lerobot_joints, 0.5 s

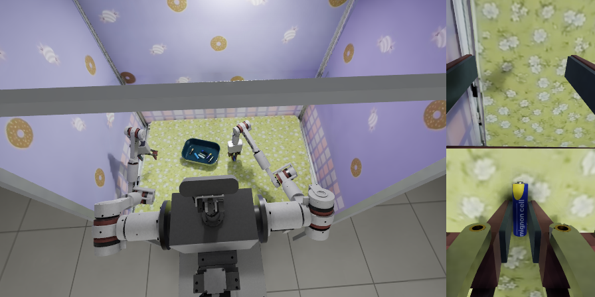R joints 141 -91 -119 -70 24 114 23, 495 -131 19, 1 1 -100, 13 -99 -1, 14. L joints -114 -86 102 -113 -13 133 -19, 477 399 108, 2 -2 -100, -1 -100 2, 78. Camera -162 -27 1298, 50 -3 -87, -7 -100 -1
{"right_j1.pos": 140.8, "right_j2.pos": -90.9, "right_j3.pos": -119.2, "right_j4.pos": -70.0, "right_j5.pos": 24.0, "right_j6.pos": 114.4, "right_j7.pos": 23.4, "right_grip.pos": 17, "left_j1.pos": -113.6, "left_j2.pos": -85.9, "left_j3.pos": 102.5, "left_j4.pos": -112.8, "left_j5.pos": -12.9, "left_j6.pos": 133.4, "left_j7.pos": -18.7, "left_grip.pos": 100}

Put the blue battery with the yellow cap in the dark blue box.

{"right_j1.pos": 145.9, "right_j2.pos": -94.6, "right_j3.pos": -117.8, "right_j4.pos": -70.9, "right_j5.pos": 23.9, "right_j6.pos": 118.3, "right_j7.pos": 26.2, "right_grip.pos": 8, "left_j1.pos": -113.6, "left_j2.pos": -85.9, "left_j3.pos": 102.5, "left_j4.pos": -112.8, "left_j5.pos": -12.9, "left_j6.pos": 133.4, "left_j7.pos": -18.7, "left_grip.pos": 100}
